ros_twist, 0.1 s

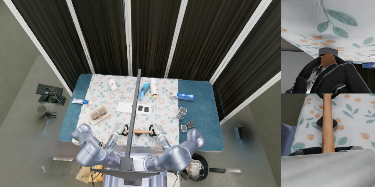R 269 -94 44, -6 76 -65, 100 3 -5, 25, tips -11 96 117, -25 118 139, -30 80 93, -38 85 71, -52 85 59. L 259 86 42, -1 -82 -57, 100 3 -5, 24, tips 19 94 114, 42 118 135, 34 78 80, 43 82 63, 56 84 49. Camera -140 -34 1329, 52 3 -86, 7 -100 1

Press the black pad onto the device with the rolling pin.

right_twist: {linear: {x: 0.000, y: 0.000, z: -0.012}, angular: {x: 0.00, y: 0.00, z: 0.00}}
right_gripper: {position: 0.000}
right_thumb: {thumb_x: 0.000, thumb_y: 0.000, thumb_z: 0.000}
right_index: {index_x: 0.000, index_y: 0.000, index_z: 0.000}
right_middle: {middle_x: 0.000, middle_y: 0.000, middle_z: 0.000}
right_ring: {ring_x: 0.000, ring_y: 0.000, ring_z: 0.000}
right_little: {little_x: 0.000, little_y: 0.000, little_z: 0.000}
left_twist: {linear: {x: 0.001, y: 0.000, z: -0.013}, angular: {x: 0.00, y: 0.00, z: 0.00}}
left_gripper: {position: 0.000}
left_thumb: {thumb_x: 0.000, thumb_y: 0.000, thumb_z: 0.000}
left_index: {index_x: 0.000, index_y: 0.000, index_z: 0.000}
left_middle: {middle_x: 0.000, middle_y: 0.000, middle_z: 0.000}
left_ring: {ring_x: 0.000, ring_y: 0.000, ring_z: 0.000}
left_little: {little_x: 0.000, little_y: 0.000, little_z: 0.000}
